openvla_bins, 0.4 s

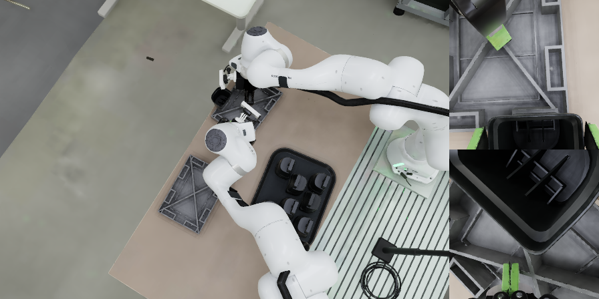R 91 -167 1564, -3 66 75, -1 -75 66, 1. L 60 -73 1505, 26 -14 96, 81 57 -13, 88. Camera 1528, 0 -23 -97

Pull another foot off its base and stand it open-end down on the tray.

130 129 137 128 128 128 1 128 128 128 128 127 129 137
